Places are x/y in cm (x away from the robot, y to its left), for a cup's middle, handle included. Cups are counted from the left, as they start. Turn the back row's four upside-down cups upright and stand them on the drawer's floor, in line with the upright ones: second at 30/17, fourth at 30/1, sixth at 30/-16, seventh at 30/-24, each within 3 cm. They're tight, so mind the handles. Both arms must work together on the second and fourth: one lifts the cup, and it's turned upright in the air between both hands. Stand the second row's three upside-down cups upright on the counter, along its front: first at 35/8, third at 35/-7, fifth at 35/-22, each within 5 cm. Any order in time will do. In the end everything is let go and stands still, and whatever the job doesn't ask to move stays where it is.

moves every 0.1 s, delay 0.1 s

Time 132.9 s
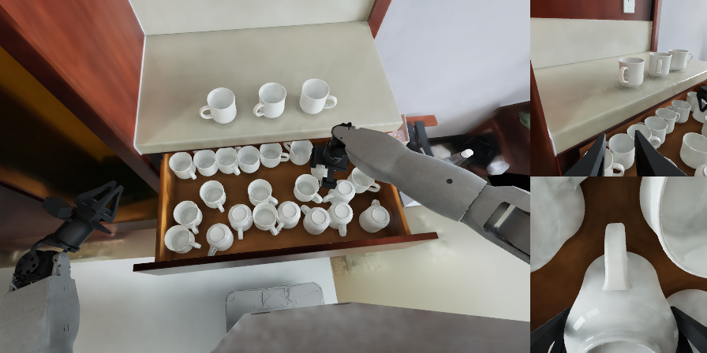C566 R552704350500599511401498517073e623618268 L414643309554499584584499446023e431635165 E494566

R506461484515500501490
R505463481515499502490
R505463482515499502490
R503466481503507506490
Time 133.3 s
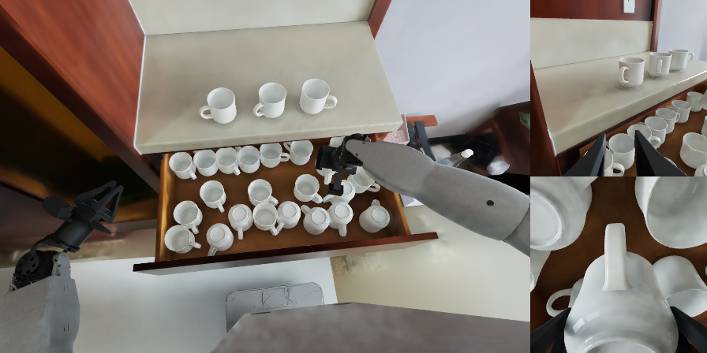C566 R553689344498595532401493516073e636613261 L414643309554499584584499446023e431635165 E494566

R500469481491515511490
R495475487482519514490
R491482489478519515490
R490488488475519515490 L511502501501503500500
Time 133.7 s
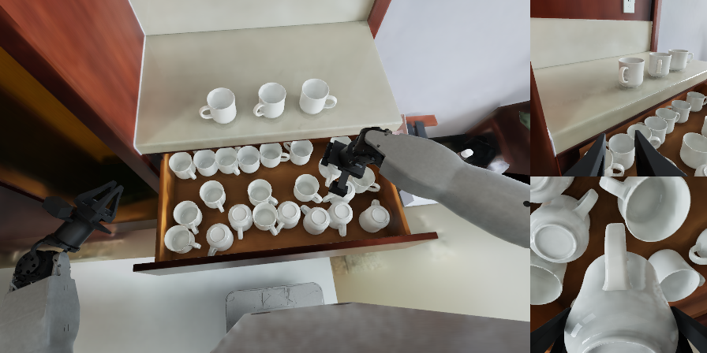C566 R553678338490598519409483537073e641611257 L414643309554499584584499446023e431635165 E494566

R490489490475519515490 L521503503502505499500
R490490490475519515490 L536505503504509498500
R490489490475519515490 L544505503505511498500
R489489490475519515490 L554507503506513498506
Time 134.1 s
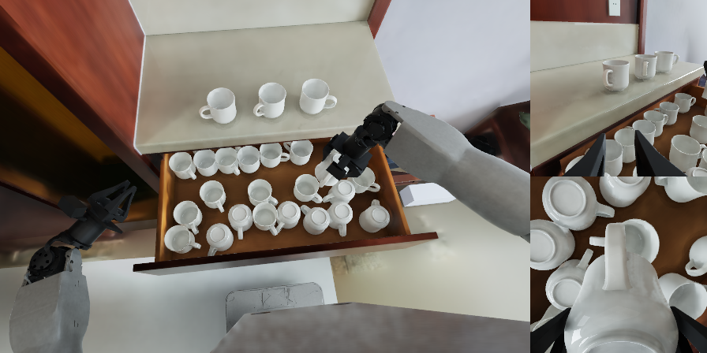C566 R550673333471595489427485567073e638613258 L423645309561495579579500439023e432636166 E494566

R489489490475519515490 L562508503507515497506
R489489490474519515490 L565509504507516497506
R490489489474519515490 L565508505508516497500
R489489490474518515490 L563507505508515497505
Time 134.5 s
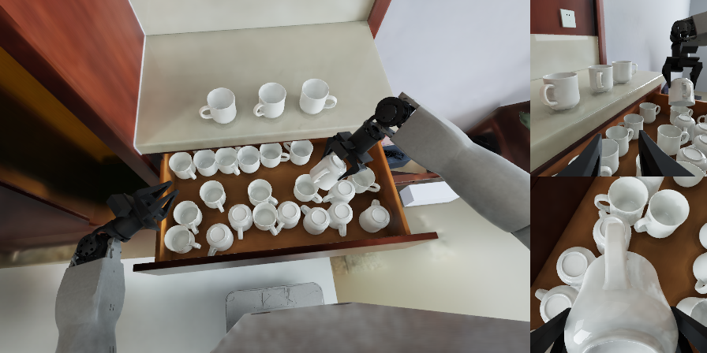C566 R546667330447579469451501587073e635616257 L449648309576486563564503423029e435639172 E494566

R490489490474518516490e499506490 L564507505508516497500
R489489491474519516490e501506488 L564507505508516497500
R491487494475520515490 L564507506508516497500
R494486495474519514490 L564506506508515497500
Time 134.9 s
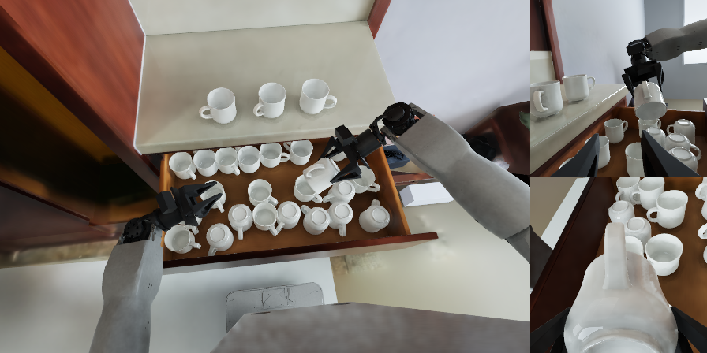C566 R541662327423552463472526593073e634620252 L475652310588477542545509411033e441643182 E494566

R492487492474519515490 L565507506507516497500
R488487489474518516490 L563507506507516496500
R487487488474518516490 L562506507508515497500
R489488490477515514490 L552504508507512497500e511505537
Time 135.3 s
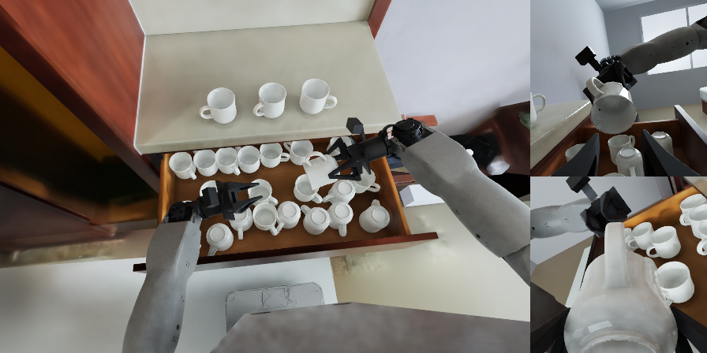C566 R539656326407525474491554584073e632625242 L500656310594470518524516404033e448646195 E494566

R491489491480513513490 L545503506506510497500e505502533
R493491494486509510490 L529503505504507499500
R496492496491506508490 L514502506503504500500
R497494498496503504490 L507500504
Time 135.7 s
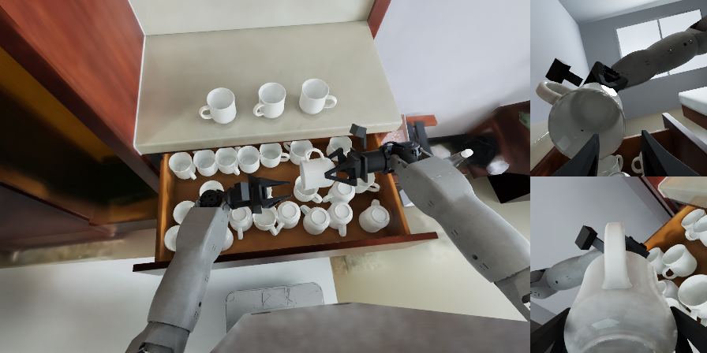C566 R536654323401507486495572569073e628630232 L517657312594467504512522403033e451647205 E494566

R499493500499501503490 L505500501e496500505
R499493500 L502499500e494500502
R500493501
R500494501 L497500502
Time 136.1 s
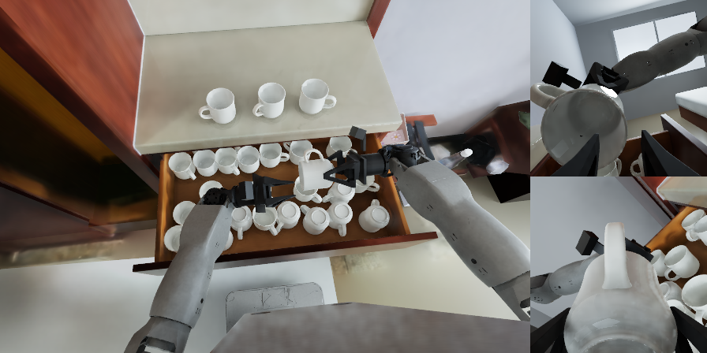C566 R536654323401506488496574567073e627631230 L519657311594466502510523403033e451647207 E494566

R500494501
R500495501
R500497501
R499498500
